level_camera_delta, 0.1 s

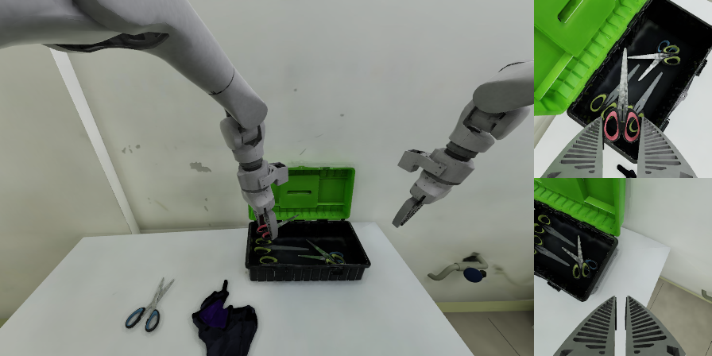R 393 440 490, -18 97 14, 87 9 49, 15. L -3 475 501, 15 98 10, 57 0 -82, 60. Base. Camera 626, 0 50 86, 100 1 0

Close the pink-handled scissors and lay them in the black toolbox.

R500500500500500500502 L511502499500501499495
